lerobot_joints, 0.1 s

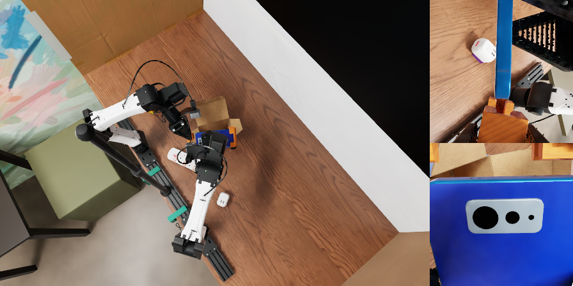R joints 38 77 84 -54 -16 -106, 252 7 307, 34 61 -72, 35 63 70, 76. L joints -14 67 78 -74 47 -10, 195 73 319, 12 -78 -61, -33 -61 72, 23. Camera 56 -272 1349, 19 24 -95, 81 -59 1
{"right_j1.pos": 38.3, "right_j2.pos": 76.9, "right_j3.pos": 84.0, "right_j4.pos": -54.1, "right_j5.pos": -16.1, "right_j6.pos": -106.2, "right_grip.pos": 80, "left_j1.pos": -14.2, "left_j2.pos": 66.7, "left_j3.pos": 77.6, "left_j4.pos": -73.8, "left_j5.pos": 47.5, "left_j6.pos": -10.2, "left_grip.pos": 24}

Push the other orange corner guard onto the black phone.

{"right_j1.pos": 38.3, "right_j2.pos": 76.9, "right_j3.pos": 84.0, "right_j4.pos": -54.1, "right_j5.pos": -16.1, "right_j6.pos": -106.2, "right_grip.pos": 37, "left_j1.pos": -14.2, "left_j2.pos": 67.4, "left_j3.pos": 78.8, "left_j4.pos": -73.7, "left_j5.pos": 46.5, "left_j6.pos": -10.7, "left_grip.pos": 0}
